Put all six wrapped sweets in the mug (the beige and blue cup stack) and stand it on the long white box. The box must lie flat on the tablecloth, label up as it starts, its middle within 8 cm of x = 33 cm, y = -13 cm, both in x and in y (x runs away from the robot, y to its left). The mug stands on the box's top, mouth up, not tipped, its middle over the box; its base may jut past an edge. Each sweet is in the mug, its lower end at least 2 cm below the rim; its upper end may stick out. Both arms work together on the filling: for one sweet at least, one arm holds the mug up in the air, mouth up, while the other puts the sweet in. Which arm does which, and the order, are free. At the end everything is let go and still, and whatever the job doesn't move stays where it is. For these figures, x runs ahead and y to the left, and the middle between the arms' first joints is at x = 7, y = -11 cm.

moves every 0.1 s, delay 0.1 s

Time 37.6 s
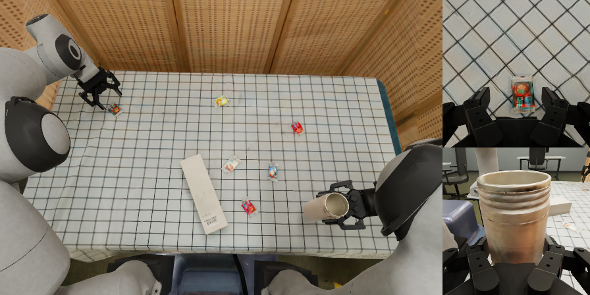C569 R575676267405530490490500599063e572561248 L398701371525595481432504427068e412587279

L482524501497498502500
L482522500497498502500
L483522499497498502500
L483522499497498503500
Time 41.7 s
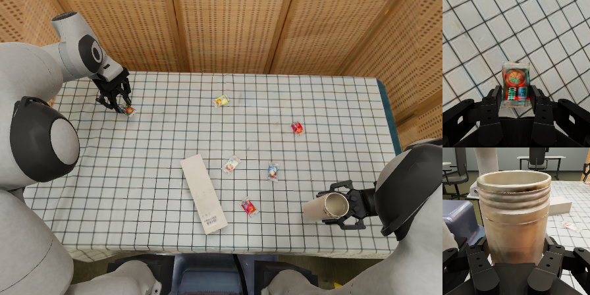C569 R575677267405530490490500600063e572561248 L415695361515595473449484416037e423576274

L530482476495490510490
L526483479496491509490
L529481478496490509490
L531480476495489509490
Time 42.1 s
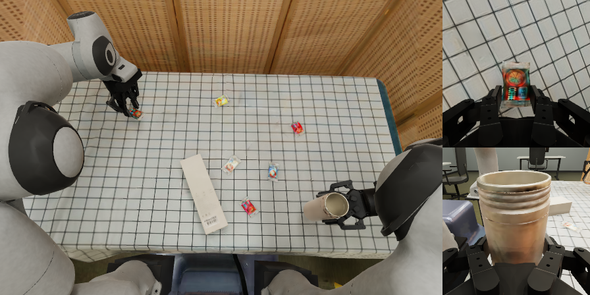C569 R575677267405530490490500600063e572561248 L424691356509595471458477412037e428571270

L526482477495490508490
L528480475494490508490
L530479474493490509490
L525480476494491508490
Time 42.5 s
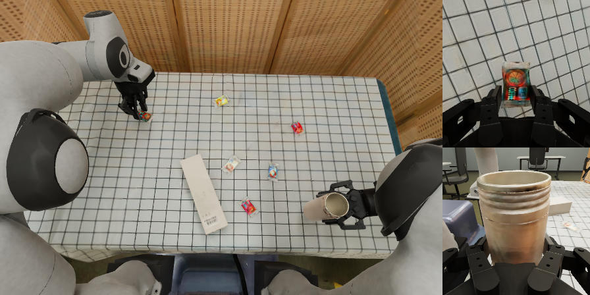C569 R575677267405530490490500600063e572561248 L434687350506595468469471409037e433567266

L528479476494490509490
L530478475494490509490
L526480477494491508490
L528479476494490508490
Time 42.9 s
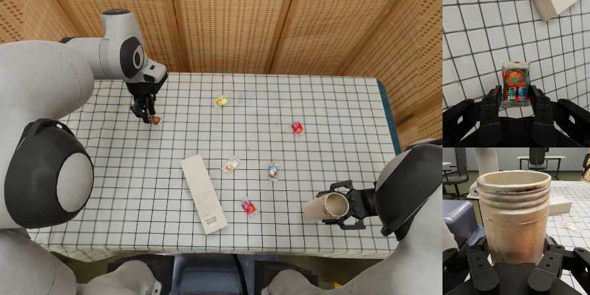C569 R575677267405530490490500600063e572561248 L444682345501594465480466408037e436564262

L530479475493489509490
L526481478494490508490
L530480477493490508490
L532479477493490509490
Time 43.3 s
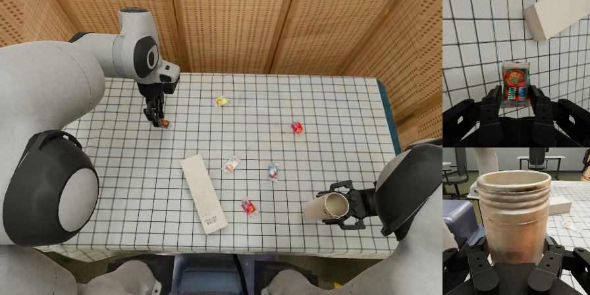C569 R575677267405530490490500600063e572561248 L453678339498592460492460409037e440562259

L529480479494491508490
L532479479494491508490
L534478478494490508490
L530479480494491507490
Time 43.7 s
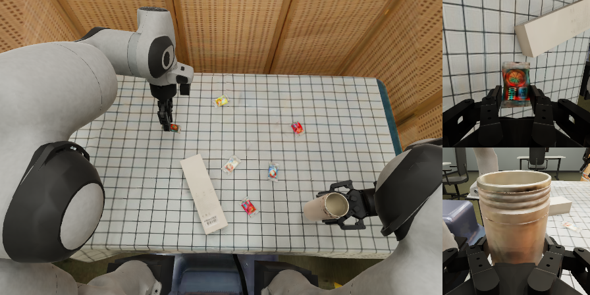C569 R575677267405530490490500600063e572561248 L462674333495590456504456410037e443561257

L533478480494490507490
L536477480493489507490
L533479483494489506490
L537478482493489506490
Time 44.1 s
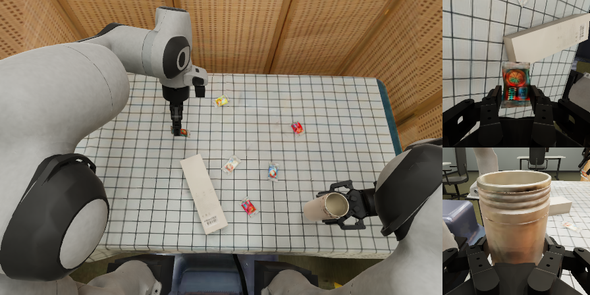C569 R575677267405530490490500600063e572561248 L471669327491587452516454413037e445560255

L540477481493488506490
L536478483493489505490
L538477482493489506490
L540476481493489506490
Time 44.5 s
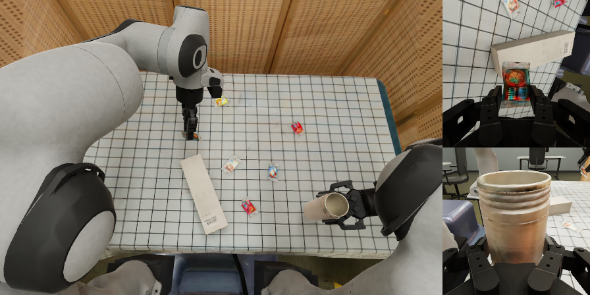C569 R575677267405530490490500600063e572561248 L480665321490585448527452417037e448560254

L536479483493490505490
L539478482493489506490
L541477481492488507490
L537479483492489506490
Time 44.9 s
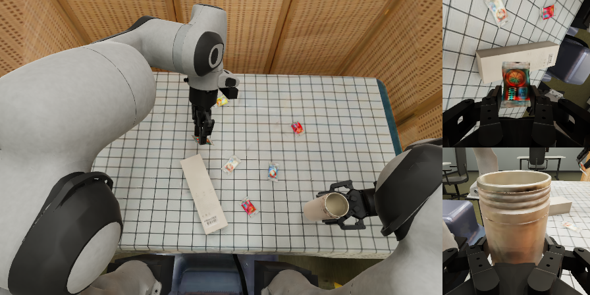C569 R575677267405530490490500600063e572561248 L490660315490582443539451422037e450560253

L539479483492489506490
L542480483492489506490
L538482486492490505490
L540482485492490506490
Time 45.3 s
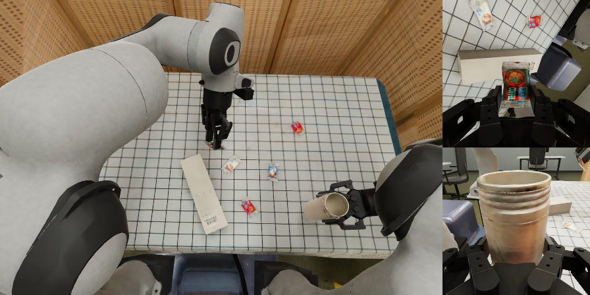C569 R575677267405530490490500600063e572561248 L500655309490579439550451429037e452560252

L542481484491489507490
L538482486492490506490
L541481485491490506490
L543480484491490507490
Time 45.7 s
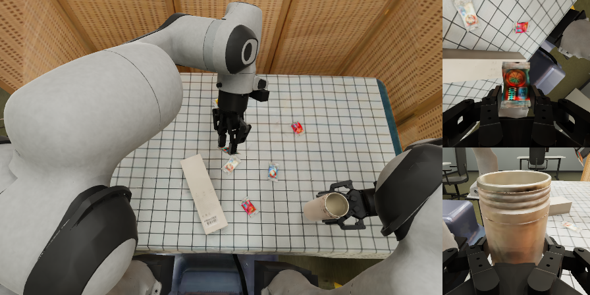C569 R575677267405530490490500600063e572561248 L509651304491576435561452436037e455561253

L539481486491491506490
L541481485492490506490
L543480484491489507490
L538481486492491506490
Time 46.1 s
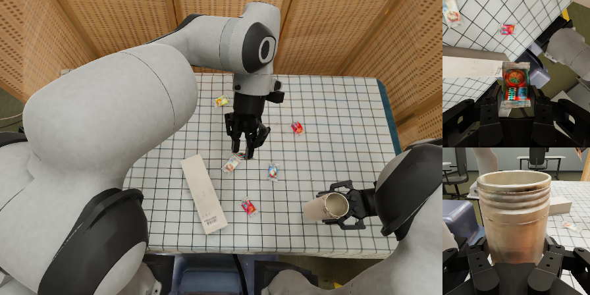C569 R575677267405530490490500599063e572561248 L519647298493572431570454445037e458563253

L540480484491491506490
L542479483491490507490
L538480485491491506490
L540480485491491506490
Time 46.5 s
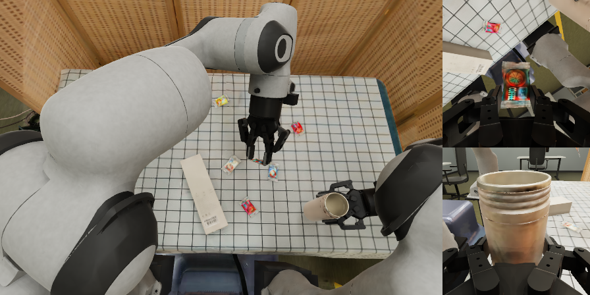C569 R575677267405530490490500599063e572561248 L529642293495568427578458455037e460564254

L542478484491490507490
L538480486492491506490
L540480484492491506490
L542480482491490507490
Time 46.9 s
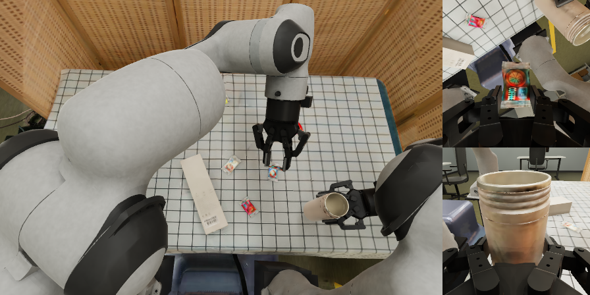C569 R575677267405530490490500599063e572561248 L539638288498565424585461465037e463565254

L538481484491491506490
L540483483490490508490
L542485482490489509490
L546489481489487510490
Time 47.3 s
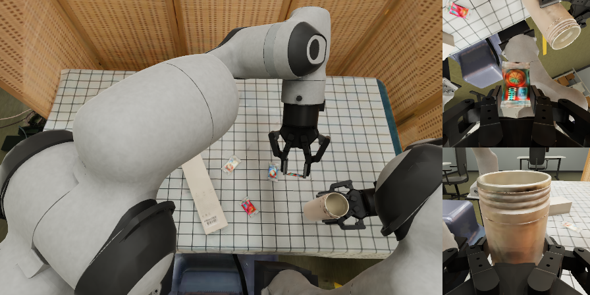C569 R575677267405530490490500599063e572561248 L549634282502561420592467477037e466567254

L549493479488485511490
L550500480488483512490
L551505481488482513490
L539505488491487509490
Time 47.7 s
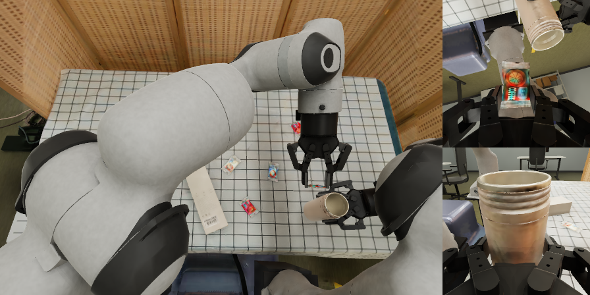C569 R575677267405530490490500599063e572561248 L561634274508554416598479496037e469569255

L535506490491487508490
L532506491492487507490
L531505492492487507490
L525504492493490505490
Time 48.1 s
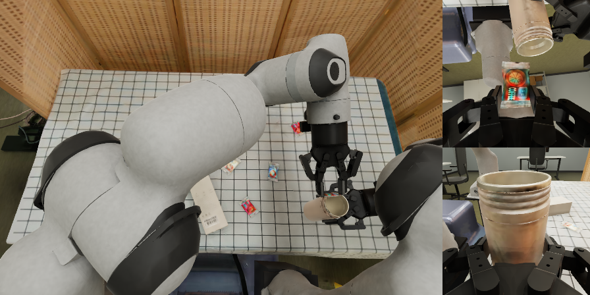C569 R575677267405530490490500599063e572561248 L569637271513550414599489509037e472571255

L523503492494492504490
L521502493494493503490
L520501494495493503490
L519501494495494502490
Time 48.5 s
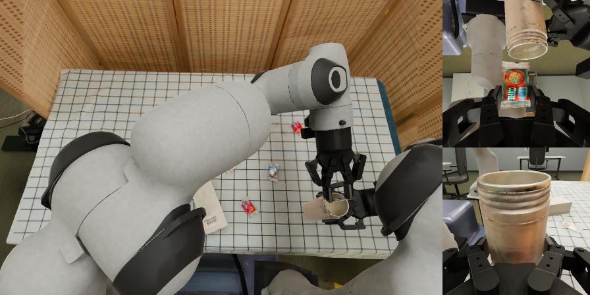C569 R575677267405530490490500599063e572561248 L573639269517547414599495516037e473572255

L518501495495494502490
L517500495495494502490
L517500495495494502490
L515500496496495501490
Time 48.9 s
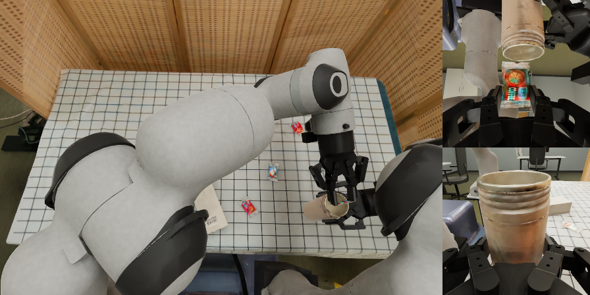C569 R575677267405530490490500599063e572561248 L576640268519546413598499521037e474572255

L513499497497497500490
L511498498497498499490
L510497499497498498490
L510496499497498498490
